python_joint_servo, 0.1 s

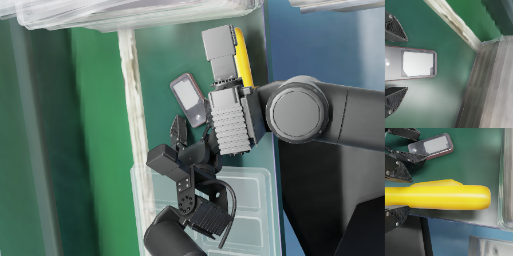R joints -12 -24 50 -116 -115 21 -82, 260 32 81, 8 30 -95, -20 -93 -31, 37. L joints 24 38 -40 -117 40 6 52, 285 173 21, 75 8 -66, 12 -99 1, 73. Camera 246 -296 898, 1 49 -87, -40 -80 -45
right.servo_j([-0.207, -0.427, 0.875, -2.027, -2.009, 0.363, -1.430])
right.gripper.move(0.037)
left.servo_j([0.418, 0.666, -0.703, -2.039, 0.699, 0.103, 0.913])
left.gripper.move(0.073)

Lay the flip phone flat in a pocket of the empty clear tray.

right.servo_j([-0.238, -0.412, 0.895, -2.006, -2.046, 0.295, -1.459])
right.gripper.move(0.015)
left.servo_j([0.377, 0.675, -0.672, -2.086, 0.792, 0.210, 0.940])
